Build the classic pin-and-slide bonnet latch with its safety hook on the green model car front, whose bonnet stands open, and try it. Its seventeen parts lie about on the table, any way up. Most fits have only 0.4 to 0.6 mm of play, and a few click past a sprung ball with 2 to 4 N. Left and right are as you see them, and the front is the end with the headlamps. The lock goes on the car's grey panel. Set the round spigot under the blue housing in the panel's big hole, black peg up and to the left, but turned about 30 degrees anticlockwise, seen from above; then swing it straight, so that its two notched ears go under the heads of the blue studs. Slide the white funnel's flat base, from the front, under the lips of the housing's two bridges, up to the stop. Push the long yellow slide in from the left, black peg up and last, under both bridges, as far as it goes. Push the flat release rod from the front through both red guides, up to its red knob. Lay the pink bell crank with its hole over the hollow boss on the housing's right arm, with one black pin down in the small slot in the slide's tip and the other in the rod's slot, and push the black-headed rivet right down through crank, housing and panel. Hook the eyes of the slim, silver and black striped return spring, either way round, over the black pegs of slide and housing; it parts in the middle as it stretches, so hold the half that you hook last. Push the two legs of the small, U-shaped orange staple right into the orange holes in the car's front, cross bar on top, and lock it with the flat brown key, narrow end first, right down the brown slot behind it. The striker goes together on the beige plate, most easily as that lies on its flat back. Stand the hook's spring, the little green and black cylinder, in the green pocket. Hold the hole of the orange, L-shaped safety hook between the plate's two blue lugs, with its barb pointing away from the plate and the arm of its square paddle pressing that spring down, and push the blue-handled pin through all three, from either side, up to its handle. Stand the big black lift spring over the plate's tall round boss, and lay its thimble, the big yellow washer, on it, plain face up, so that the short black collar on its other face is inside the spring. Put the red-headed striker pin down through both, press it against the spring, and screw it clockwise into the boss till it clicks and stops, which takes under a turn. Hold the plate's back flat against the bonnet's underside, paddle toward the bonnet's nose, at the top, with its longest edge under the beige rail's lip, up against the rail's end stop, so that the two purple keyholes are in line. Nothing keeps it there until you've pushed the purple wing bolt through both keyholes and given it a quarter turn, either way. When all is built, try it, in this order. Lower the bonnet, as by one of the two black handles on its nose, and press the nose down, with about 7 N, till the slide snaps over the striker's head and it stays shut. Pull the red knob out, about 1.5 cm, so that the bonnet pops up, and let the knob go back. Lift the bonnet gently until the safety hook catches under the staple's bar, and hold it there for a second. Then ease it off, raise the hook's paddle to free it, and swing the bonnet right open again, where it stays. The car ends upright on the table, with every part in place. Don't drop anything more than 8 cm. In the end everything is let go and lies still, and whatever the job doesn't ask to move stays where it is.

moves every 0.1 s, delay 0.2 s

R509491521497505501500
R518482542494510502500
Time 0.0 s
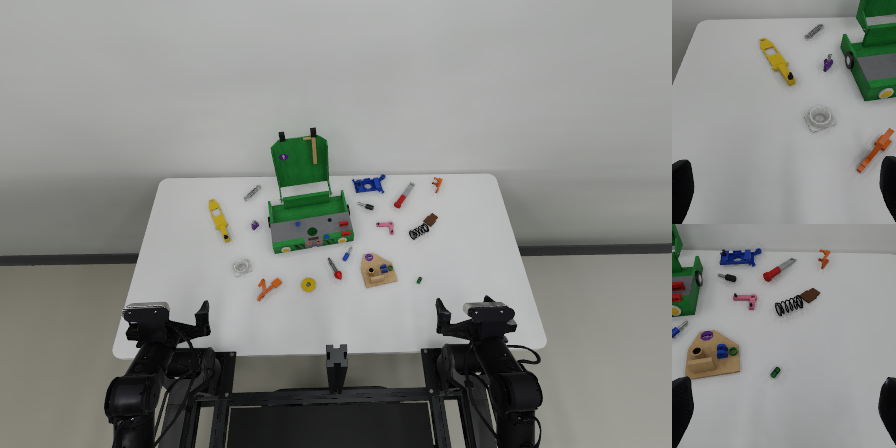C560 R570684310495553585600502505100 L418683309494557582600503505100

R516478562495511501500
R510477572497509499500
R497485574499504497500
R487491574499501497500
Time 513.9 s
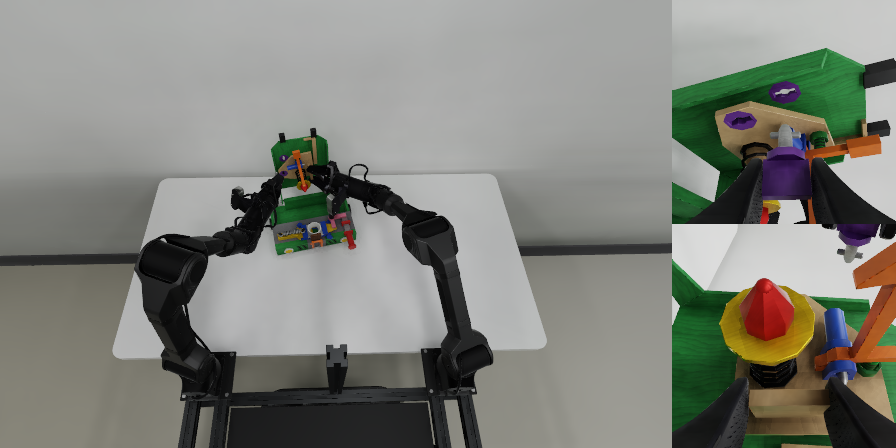C560 R481704415410507543494400505040 L463695402531515594524403508023

R499482498501498505490 L502499512503499485490
R500484499502498505490 L500497510502500492490
R500487499502499504490 L500494506503500496490
R501490500501499503490 L500493501503500498490
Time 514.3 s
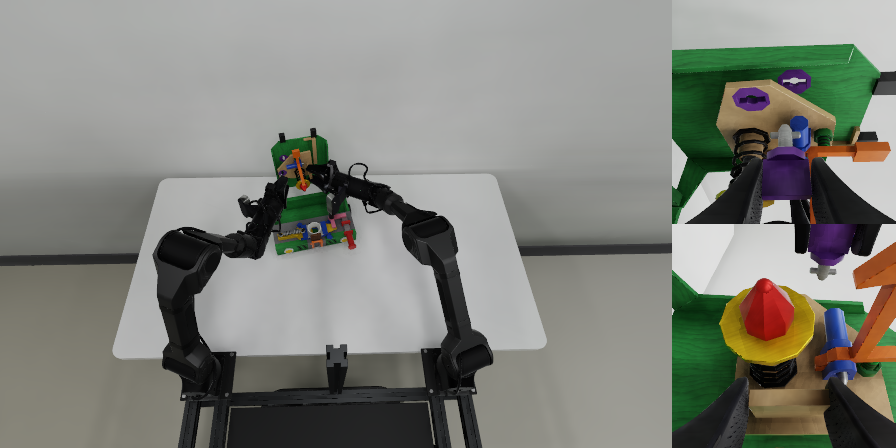C560 R481703414409506542496400506040 L465697403531506595501400506023

R501493501 L501493500503501499490
R501495501 L501494500
R501497501 L501494500
L501495499
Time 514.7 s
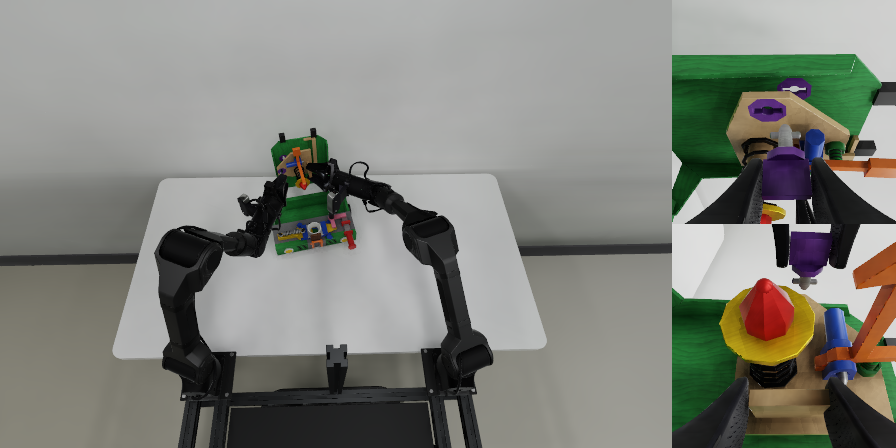C560 R481701414409503541499400505040 L465697405530505595499400506023

L501496499
L501498500
hold
hold
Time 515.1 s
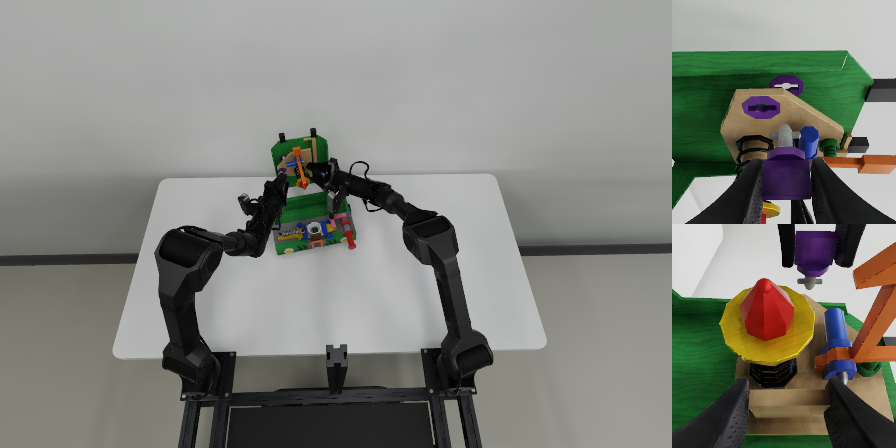C560 R481701414409503541499400505040 L465696405531503595499400504023

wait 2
R499501502
R498501505
R498502506
R498507507
R498514507
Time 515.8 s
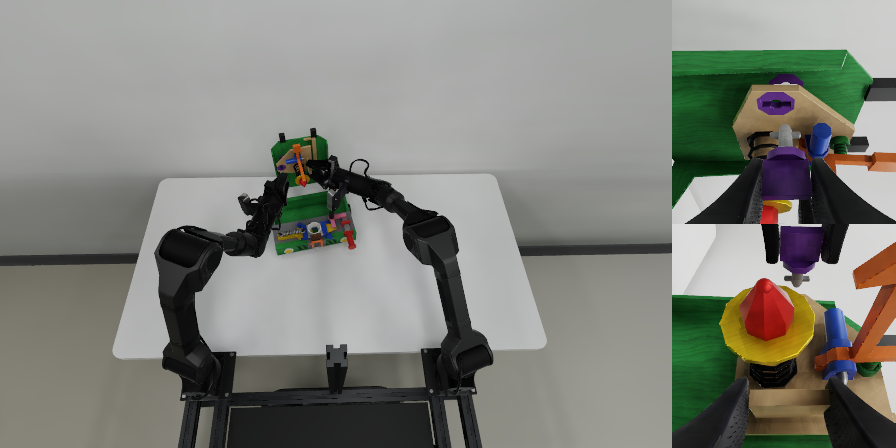C560 R481698415409501541500400503040 L465696405531503595499400504023

R498517508497500498490
R499517506497500497490
R500515504498501497490
R501514502498501497490
